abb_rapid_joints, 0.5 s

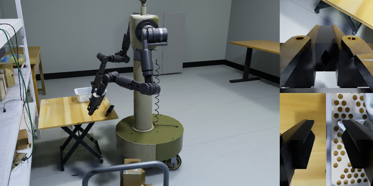R joints -78 82 56 -96 -2 86 21, 479 -236 79, 37 -9 -93, 20 -97 17, 31. L joints -87 -64 133 -114 -17 62 1, 473 259 115, 35 -39 -85, -74 -67 -1, 0. Torso joints 68. Base. Camera 355 1885 848, -13 -93 -34, -99 14 0
T_ROB_R: MoveAbsJ [-77.8,81.5,55.8,-95.9,-2.5,86.4,21.0], vmax, fine, tool0;
T_ROB_R: g_MoveTo 31.1;
T_ROB_L: MoveAbsJ [-87.5,-63.7,132.9,-113.7,-17.1,61.5,0.6], vmax, fine, tool0;
T_ROB_L: g_MoveTo 0.0;
Set_torso [67.5];
Set_base [0.0,0.0,0.0];

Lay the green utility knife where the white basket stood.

T_ROB_R: MoveAbsJ [-76.1,79.0,56.0,-110.5,3.8,96.9,16.4], vmax, fine, tool0;
T_ROB_R: g_MoveTo 32.2;
